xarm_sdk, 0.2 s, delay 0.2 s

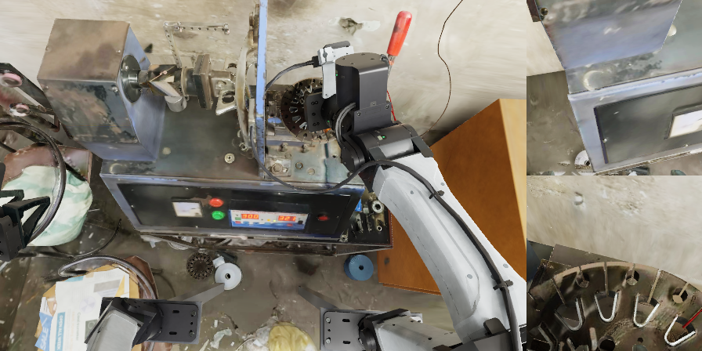R 438 -93 180, 73 21 -65, 28 -96 1, 16. L 197 361 238, 65 -14 -75, -20 -98 1, 42. Camera 117 -1 710, 28 1 -96, 5 -100 0
right.set_servo_cartesian([438.0, -93.1, 180.0, 179.3, -49.2, 17.1])
right.set_gripper_position(138)
left.set_servo_cartesian([197.4, 360.6, 238.5, 178.9, -41.7, -10.8])
left.set_gripper_position(364)

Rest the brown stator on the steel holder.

right.set_servo_cartesian([450.9, -77.6, 145.6, 181.7, -49.8, 18.2])
right.set_gripper_position(0)
left.set_servo_cartesian([197.6, 360.6, 238.4, 178.9, -41.7, -10.8])
left.set_gripper_position(362)
